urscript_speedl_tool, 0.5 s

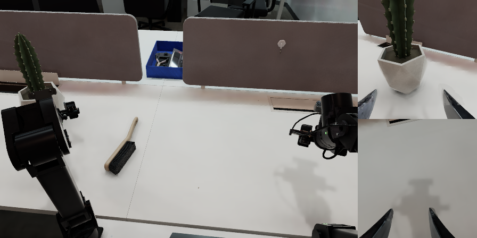R 398 530 509, 22 78 59, 94 0 -35, 50. L -438 535 678, -44 15 89, 90 4 44, 87. Camera 698, 0 65 76, 100 0 0

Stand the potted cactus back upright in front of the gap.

speedl(in_tool([0.000, 0.000, 0.000, 0.00, 0.00, 0.00]), a=5) # right
rq_move(109) # right
speedl(in_tool([0.013, -0.018, 0.073, 0.09, 0.07, -0.04]), a=5) # left
rq_move(1) # left
